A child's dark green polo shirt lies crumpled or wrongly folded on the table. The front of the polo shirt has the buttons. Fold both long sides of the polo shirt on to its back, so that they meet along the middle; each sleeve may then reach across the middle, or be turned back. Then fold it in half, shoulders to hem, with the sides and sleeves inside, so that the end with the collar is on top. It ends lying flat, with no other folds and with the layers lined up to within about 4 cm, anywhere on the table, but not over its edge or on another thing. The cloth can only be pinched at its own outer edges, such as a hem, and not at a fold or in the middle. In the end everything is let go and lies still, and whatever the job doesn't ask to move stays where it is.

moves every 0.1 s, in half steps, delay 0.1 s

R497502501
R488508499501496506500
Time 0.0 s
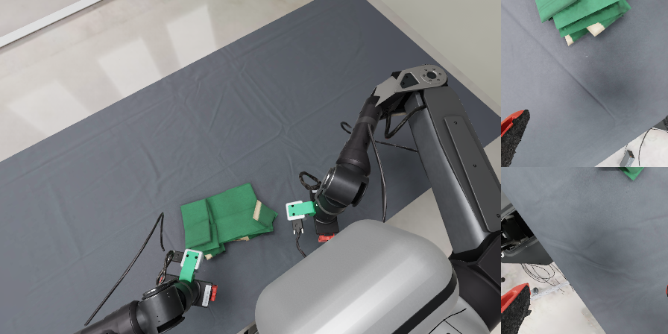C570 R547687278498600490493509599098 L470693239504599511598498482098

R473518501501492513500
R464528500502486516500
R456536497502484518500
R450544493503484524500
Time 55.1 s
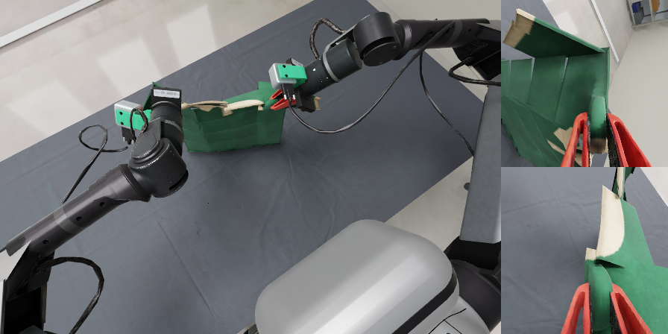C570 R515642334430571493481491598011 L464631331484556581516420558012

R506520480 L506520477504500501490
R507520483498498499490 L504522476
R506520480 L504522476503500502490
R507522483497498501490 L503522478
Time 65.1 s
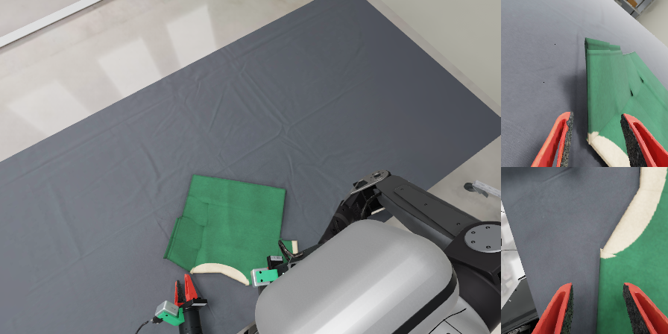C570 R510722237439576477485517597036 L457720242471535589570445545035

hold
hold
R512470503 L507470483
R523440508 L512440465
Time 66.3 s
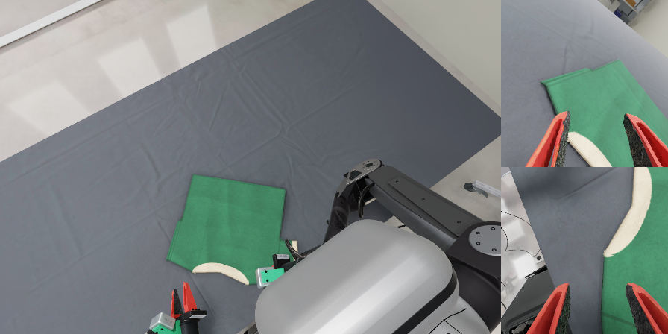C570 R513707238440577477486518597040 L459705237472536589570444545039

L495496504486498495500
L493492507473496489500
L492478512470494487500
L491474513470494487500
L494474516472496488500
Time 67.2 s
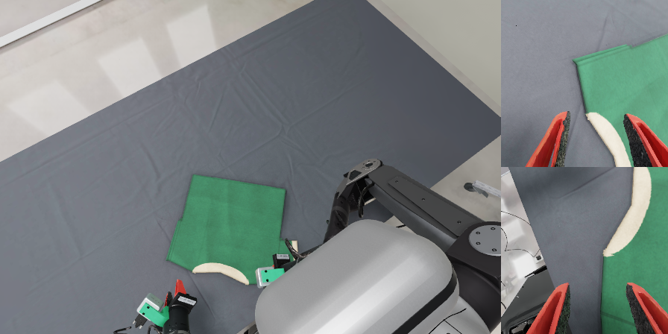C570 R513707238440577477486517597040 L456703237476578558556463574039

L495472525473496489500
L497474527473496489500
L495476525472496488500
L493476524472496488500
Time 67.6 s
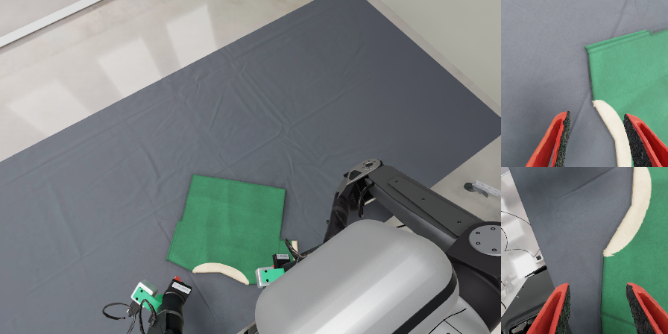C570 R513707238440577477486517597040 L455700238481590540551475582039

L493476524471496490500
L494478523471496490500
L496478524471496490500
L498486518483498493500
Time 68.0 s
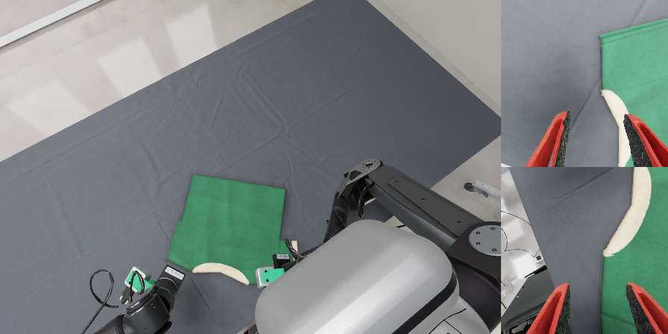C570 R513707238440577477486517597040 L454697240489598517546490588039

L502492516
L504500505
L503502502
L503502502
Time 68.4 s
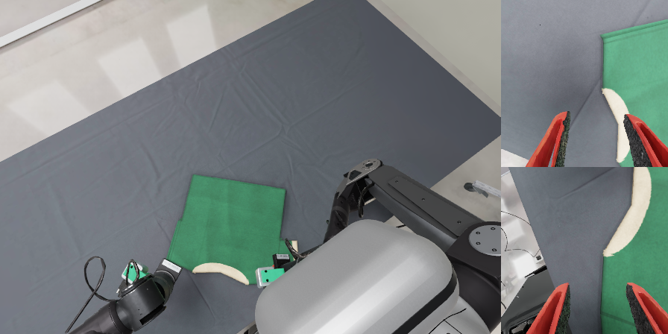C570 R513707238440577477486517597040 L453695242490599512546494589039

L503500502
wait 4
L499506502498500499500
L496522507491500492500
L494544513483500482500
L489560519480498472500
L487568523479496467500
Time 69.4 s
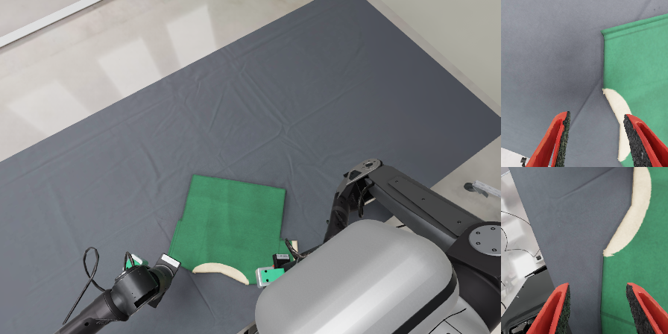C570 R513707238440577477486517597040 L452702245502600503547497588039

L482570527483494464500
L481568528487490465500
L479560527493488471500
L483548522497488476500
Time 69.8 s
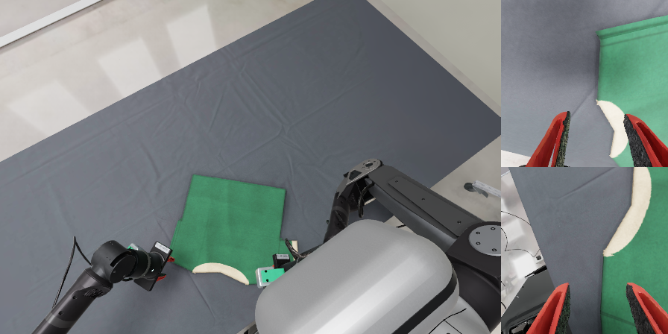C570 R513707238440577477486517597040 L448714250525597495542494591039

L488530514500492486500
L497514505499496494500
hold
hold
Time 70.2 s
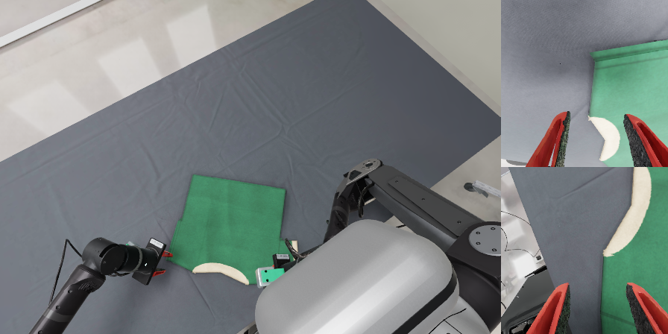C570 R513707238440577477486517597040 L446718252531595496538491592039

hold
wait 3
R500506500502502501500
R503522502507504504500
R512542501510508507500
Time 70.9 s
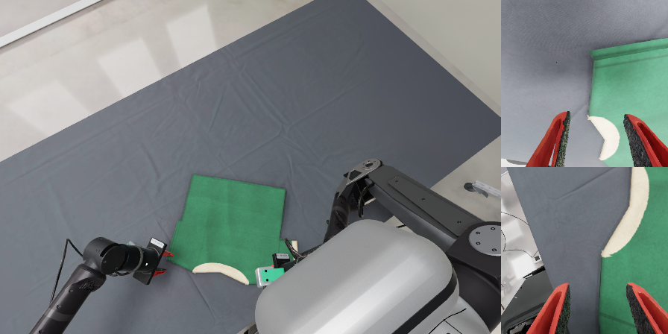C570 R513707239438576479486515598040 L447718252532595496538491592039

R531564497513512502500
R547574495517514497500
R553566490513512495500
R545548487507508493500
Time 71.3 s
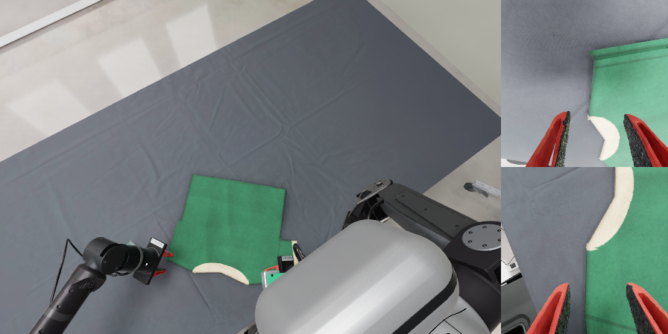C570 R516716240434574493492502600040 L447718252532595496538491592039

R528526490502504494500
R512512496
R503504502
R502504504
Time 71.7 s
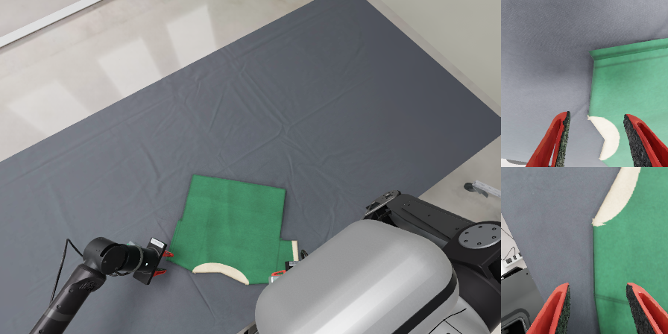C570 R520721238436576496494501600040 L447718252532595496538491592039

R502504504
R502504504
hold
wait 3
R498500499500500500487 L500500500500500500487
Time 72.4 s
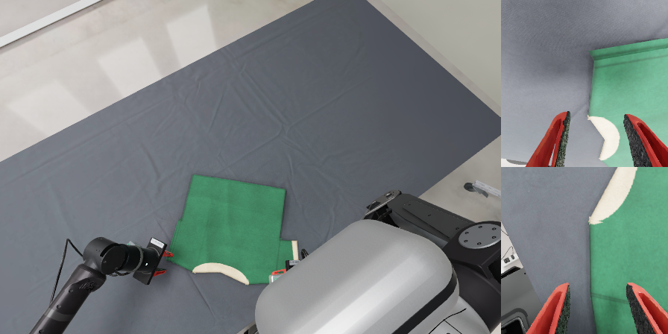C570 R521721239436577496495500600040 L447718252532595496538491592039

R496500499500500500487 L502502501500500500487
R494500498500500500492 L503504499500500500492
R494502498 L503504499
R495502497 L504504501
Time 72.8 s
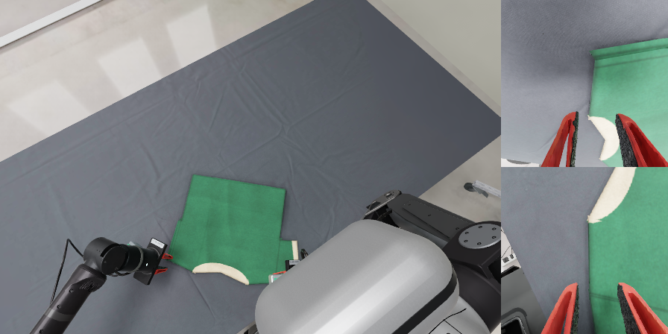C570 R521722239436577497495500600028 L447719252532595495538492592027

R492500497 L504504501
R492498494 L506504502
R491498496 L506504502
R491498496 L503504502
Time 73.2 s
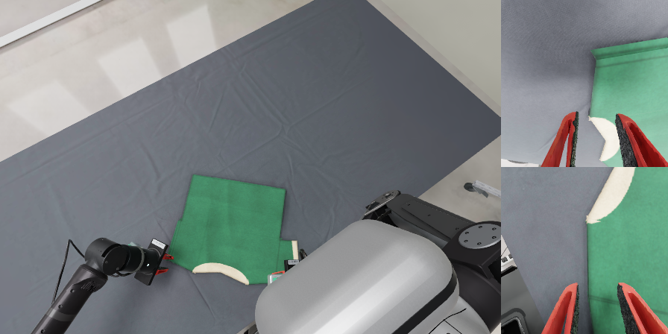C570 R520722239436577497495499600027 L448719252532595495538492592027

R491500496 L504504501
R492498494 L504504501
R492498494 L506504502
R492500494 L506504502502502501500
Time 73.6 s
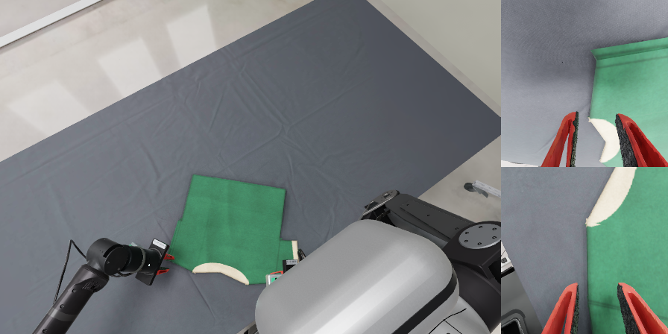C570 R519723239436577497495499600027 L448720251532595495538492592027

R491500496 L506504502
R493500496 L506504502
R493498496 L506504502
R493498496 L506504502
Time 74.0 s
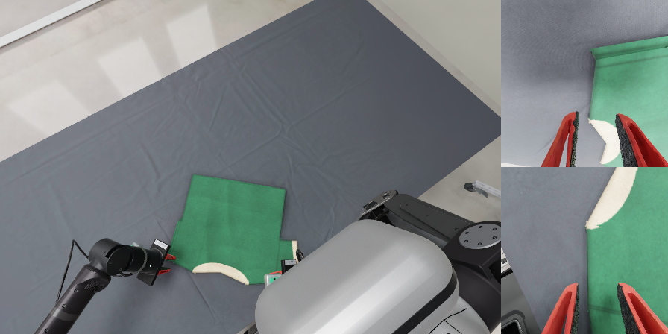C570 R518723239436577497495499600027 L449721251531595495538492592027

R491498496 L506504502
R491500496499498502500 L506504502
R491500496 L506504502
R493500496 L506504502500502500500
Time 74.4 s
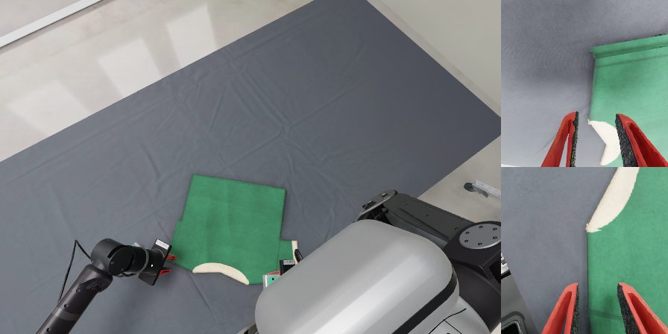C570 R517724239436577497495499600027 L449722251531595495538492592027

R492498494 L506504502
R492498494 L506504502
R491498496 L504504501
R491500496 L504504501
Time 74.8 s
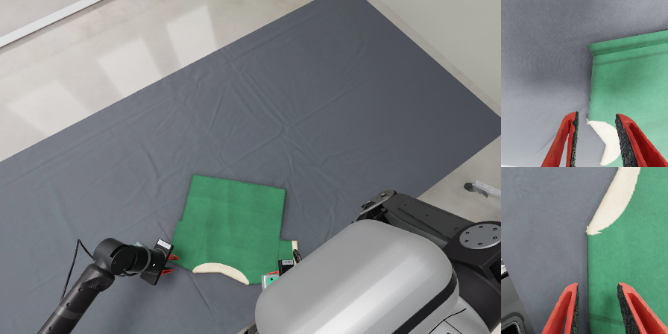C570 R516724239436577497495499600027 L450722251532595495539492592027

R491500496 L503504502
R492498494 L506504502
R492498494 L504504501
R492498494 L506504502
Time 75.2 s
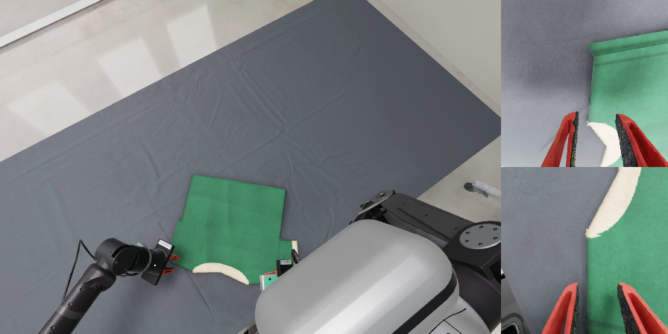C570 R515724239436577497495499600027 L451723251532595495539492592027

R492500494 L506504502502502501500
R492500494 L506504502
R493500496 L506504502
R493498496 L506504502
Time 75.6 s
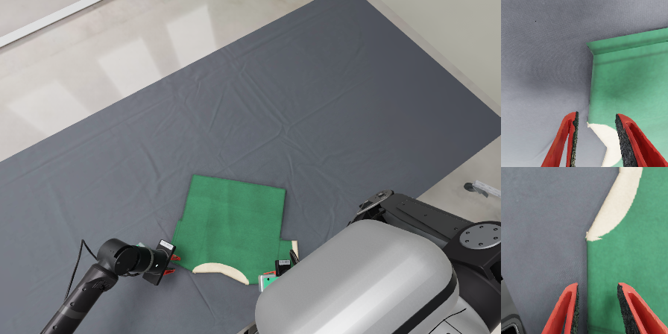C570 R514725239436577497495499600027 L451724251531595495540492591027

R493498496 L505502503
R493500496 L503504502
R496502495 L502504501
R498502496 L502506501
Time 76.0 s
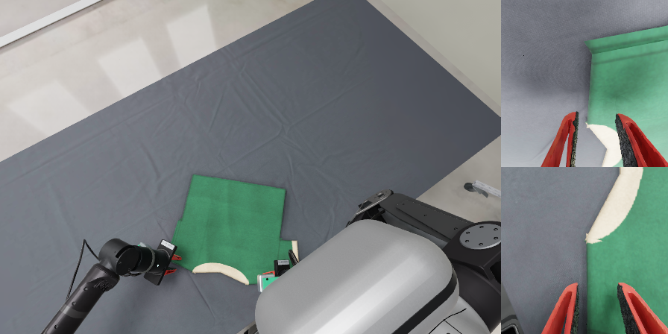C570 R513725239436577497495499600027 L452724251531595495540492591027

R498502496 L501506503
R498504496 L501506503
R498504496 L501506503
R499504497 L499506502
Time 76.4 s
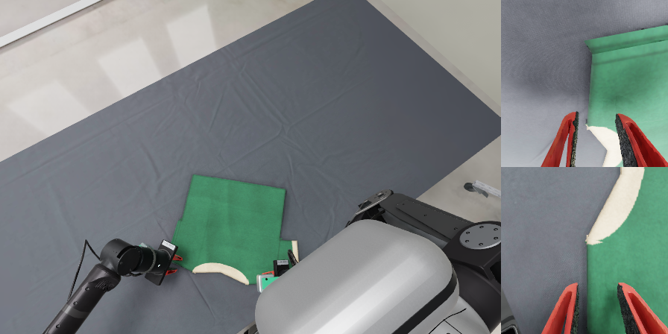C570 R513726239436577497494499600027 L452725251532595495540492591027

R499504497 L501506503
R499506497 L499506502
R501506496 L501506503
R502506497 L499508502
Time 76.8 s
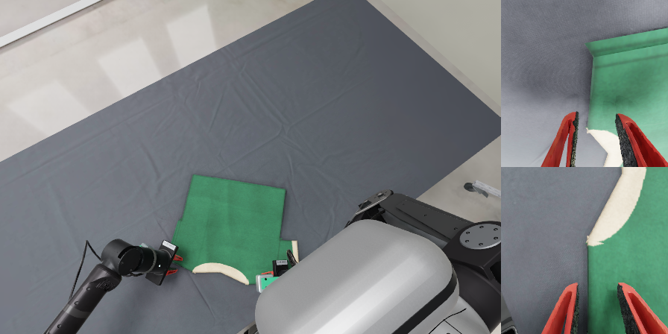C570 R512727239436576497494500600027 L452726251532595495540492591027

R501506498 L501508503
R501506498 L501506503
R501506498 L501506503
R501506498 L499506504
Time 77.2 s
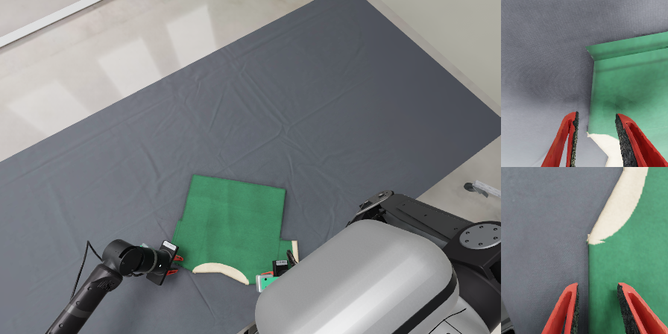C570 R512728239436576497494500600027 L452727251532595495540492591027

R501506498 L499506502
R501506498 L499506502
R501506498 L499506502
R501506498 L499508502
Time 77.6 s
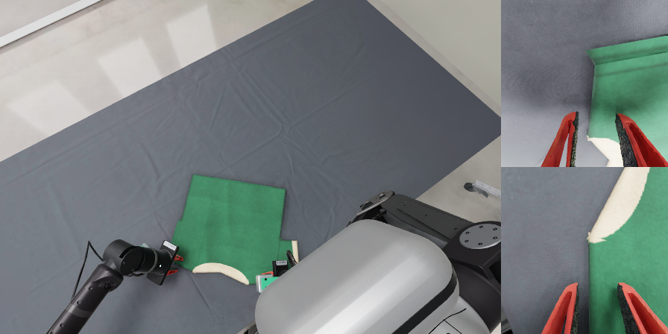C570 R512729239436576497494500600027 L452728251532595495540492591027

R501506498 L501506503
R501506498 L501506503
R501506498 L499506504
R501506498 L499508504
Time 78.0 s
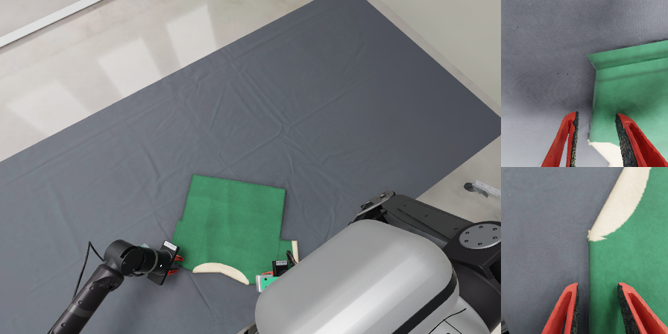C570 R512730239436576497494500600027 L452729251532595495540492591027

R501506498 L501508503
R501506498 L501506503
R499506497 L499506502
R499506497 L499506502
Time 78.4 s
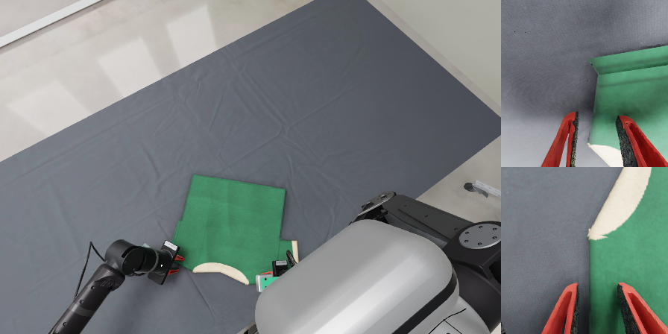C570 R512731239435576496494500600027 L452730251532595495540492591027

R501508498 L499508502
R501508498 L500508500
R503510499 L500510500
R500500500 L500500500
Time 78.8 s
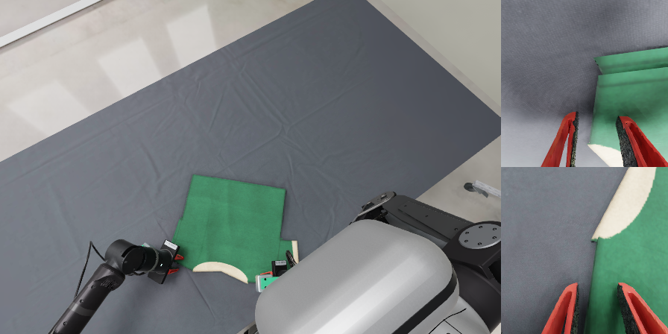C570 R512731239435576497494500600027 L452731252532595495540491591027

R500500500500500500500
hold
hold
R501496498 L497498501
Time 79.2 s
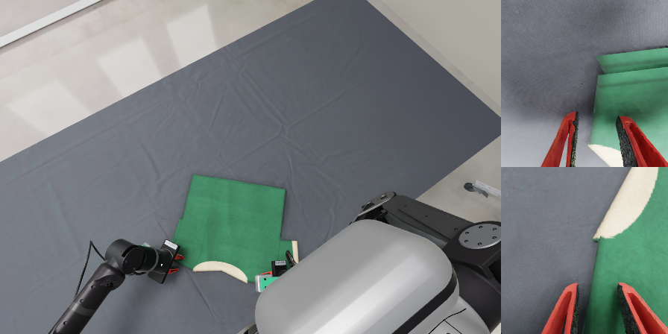C570 R512731239435576497494499600027 L452731252532595495540491591027

R501490498 L497492501
R500490500500500500473 L497494501500500500473
R501496498500500500473 L500496500500500500473
R499496497499500502487 L499498502500500500486
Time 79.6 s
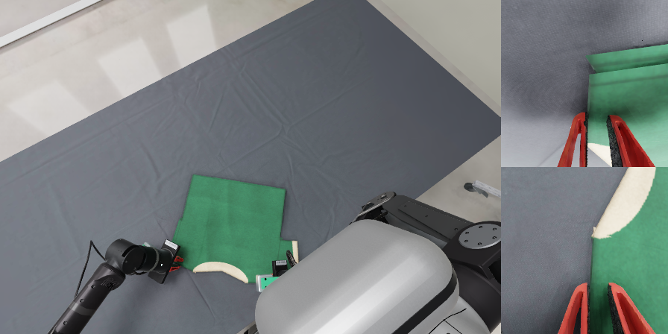C570 R512731239435576497495499600012 L453730252532595495540491591012

R498496496499500502489 L499498502500500500489
R498496496498500499489 L500498500500500500489
R499496497498500499489 L500498500500500500489
hold
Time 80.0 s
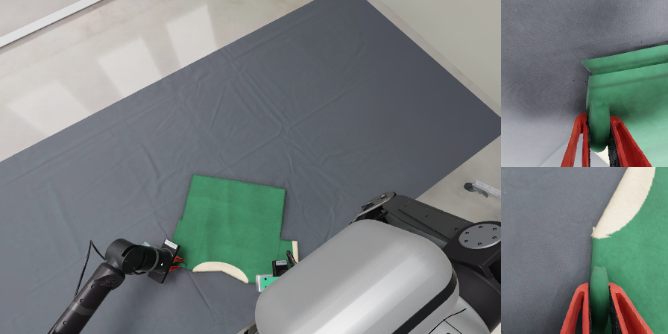C570 R512731239435576497495499600012 L453730252532595496540491591012

hold
hold
hold
hold
R495468528494494508490 L492466509500486490490
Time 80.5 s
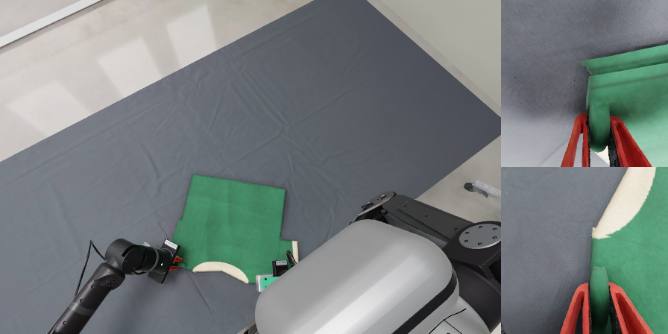C570 R512731239435576497495500600012 L453730252532595495540491591012

R491436557487490515490 L485434519496472481490
R487420595489490519490 L468416529497466479490
R488422610492492519490 L464416531498466482490
R486422614495494518490 L466418533498466482490
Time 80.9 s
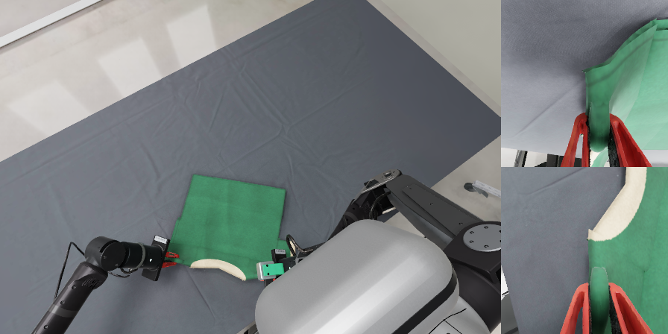C570 R510716247428567481485513598012 L451716256546589499520490597012

R486424614493494517490 L468420536497466479490
R482424616500494514490 L465422541500470486490
R480424622508496510490 L465422544500474493490
R474420620513496509490 L468420551502478497490
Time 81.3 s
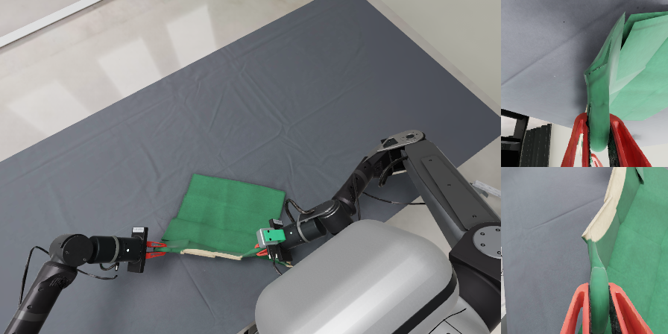C570 R507701264424558471477517596012 L446701263555583509498491600012

R472420621516496508490 L470420555503480499490
R469420621516496506490 L472424559500480500490
R469420621516496506490 L478424565501482498490
R467418620514498507490 L482424570503484499490
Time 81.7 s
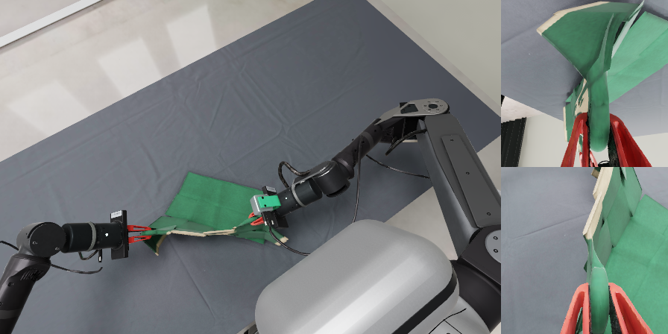C570 R503690280424559471471510595012 L440688272555582516484492598012

R467418620514498507490 L482424570502484501490
R467420617514498507490 L482426573502484501490
R465418616512498508490 L483428575503484499490
R464420614510498507490 L486428575503482499490
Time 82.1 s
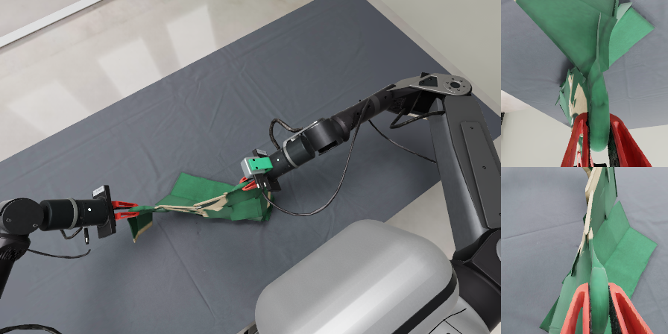C570 R498676300424559471466502594012 L436674285553582523472492596012

R464422614510498507490 L487428576501482498490
R464424611510496507490 L486430575500484500490
R462424607510496507490 L487430576502484501490
R462426607514496507490 L490430575508484503490
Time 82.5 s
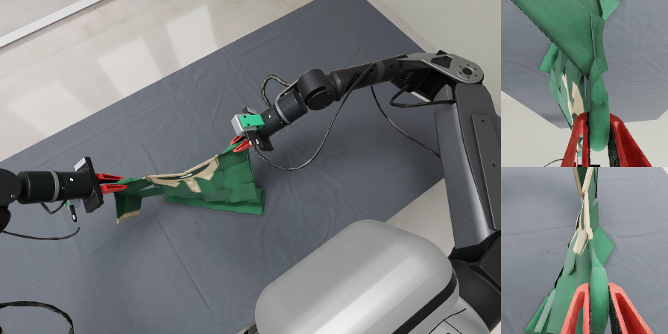C570 R491662324424558471461494592012 L431660300549582530458492590012

R461428604519496511490 L488432574513484506490
R471448572513498509490 L491450552511488505490
R480468540507498504490 L498470532507492504490
R488480525505498503490 L497482522505494503490
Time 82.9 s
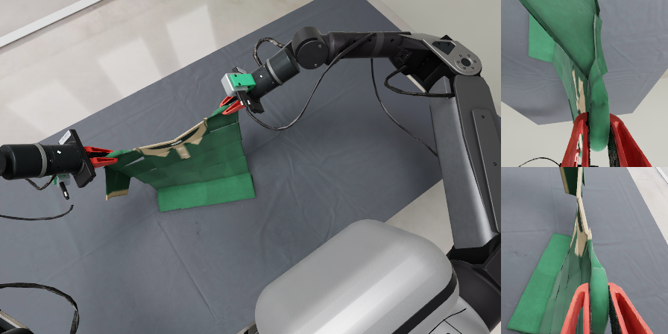C570 R486652338422556474458484589012 L429651310544581539450486586012

R488482528507500504490 L495482521505496503490
R490482529507498504490 L495480521505496503490
R491482528505498503490 L495480521507496504490
R488482528505500503490 L494480523507494504490
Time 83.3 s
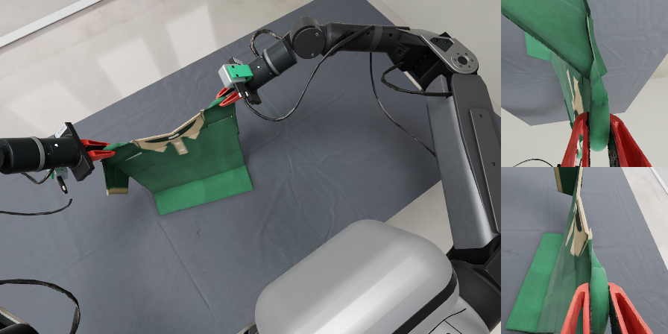C570 R484649343421555475457479588012 L428648313541581542448483584012

R488482528507500504490 L495480521505494503490
R489482527507498504490 L497480522505496503490
R491482528506498502490 L497480522508496503490
R490482529506500502490 L497480522508494503490
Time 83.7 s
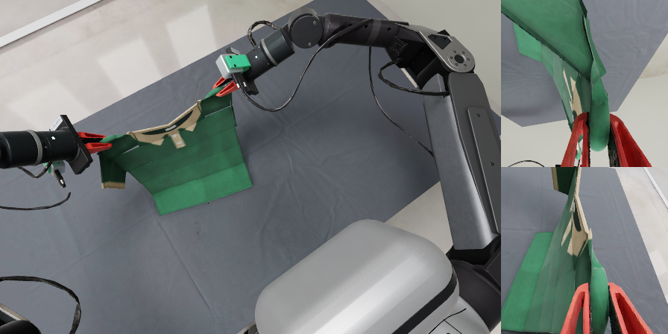C570 R483647347420555475457475587012 L427645316539580545446480582012

R488482528507500504490 L495482521505494503490
R488482528507498504490 L495482521505496503490
R490484529505498503490 L497480522505496503490
R488482528505500503490 L497480522505496503490
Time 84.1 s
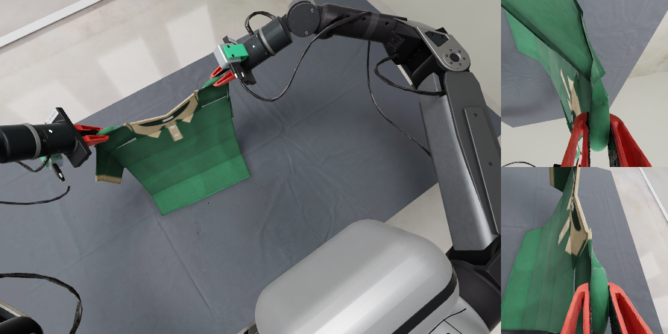C570 R481644353419554476456471585012 L426643319536579549443477579012

R489482527505500503490 L496480524507494504490
R489482527507498504490 L497480522507494504490
R488482528507498504490 L498480521505496503490
R488482528505500503490 L497480522505496503490
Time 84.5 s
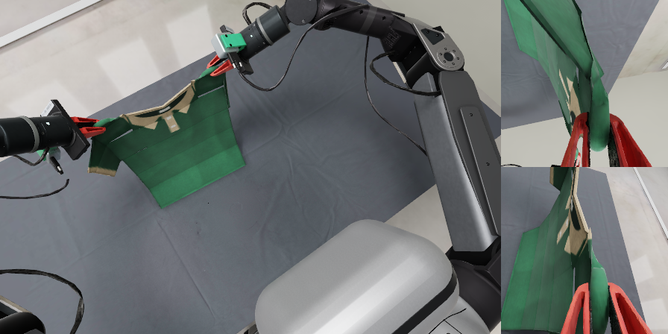C570 R479641358418553477456467583012 L425640323532578553440474576012

R487482527505500503490 L497482522507496504490
R488482528507498504490 L497482522507496504490
R489484527507498504490 L495482521505496503490
R489484527505498503490 L497480522505494503490
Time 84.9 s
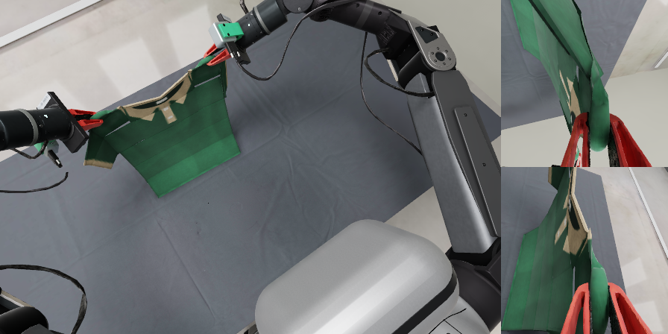C570 R478639363417552478455462581012 L424637326529577556439470573012

R488482525505498503490 L499478523505494503490
R489488517 L500484514
R494470506503502502490 L499466509505500503490
R499450502505502503490 L499448504507500504490
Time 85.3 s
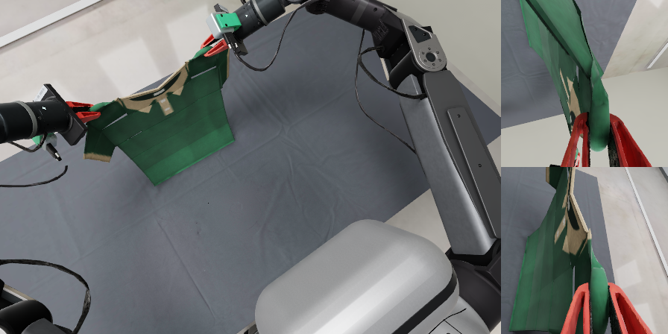C570 R476636367417551479455460580012 L423635329527577558437468571012

R503438507507502504490 L501436503507498504490
R503440507508502503490 L502440501505498503490
R504450505506502502490 L500452500505500503490
R504456505505502503490 L501456503
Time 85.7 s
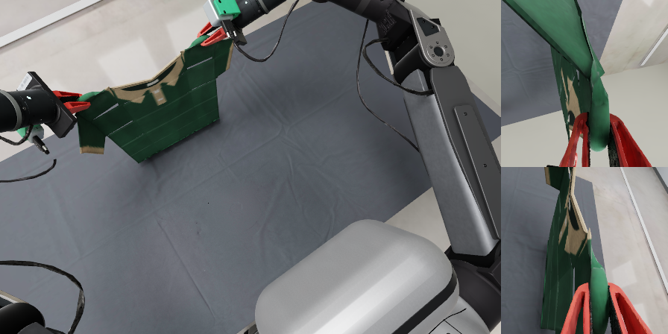C570 R476626366416550480456457579012 L423625329524575561437464569012

R503464507 L501462503
R503470507 L502466504503500502490
R501474506503502502490 L505472503
R501474503 L503476502503500502490
